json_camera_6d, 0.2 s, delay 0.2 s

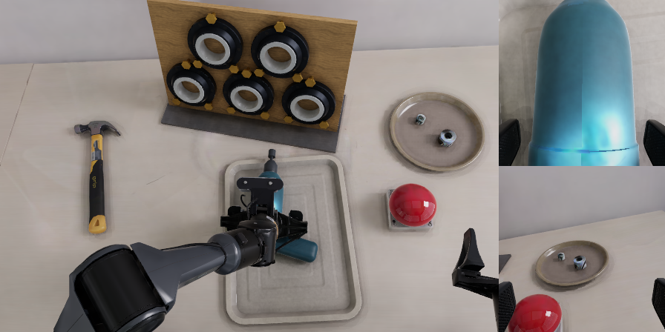R 393 120 662, 18 -79 58, 98 17 -7, 100. L 35 105 891, 10 -7 99, 99 7 -9, 92. Camera 877, -8 -43 -90
{"right": {"position": [0.393, 0.120, 0.662], "rotation": [0.048, -0.585, -0.809, 0.982, 0.174, -0.068], "gripper": 0.100}, "left": {"position": [0.035, 0.105, 0.891], "rotation": [0.062, -0.996, -0.071, 0.993, 0.069, -0.093], "gripper": 0.092}}

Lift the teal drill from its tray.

{"right": {"position": [0.393, 0.120, 0.662], "rotation": [0.048, -0.585, -0.809, 0.982, 0.174, -0.068], "gripper": 0.100}, "left": {"position": [0.036, 0.102, 0.897], "rotation": [0.057, -0.996, -0.072, 0.993, 0.064, -0.100], "gripper": 0.037}}
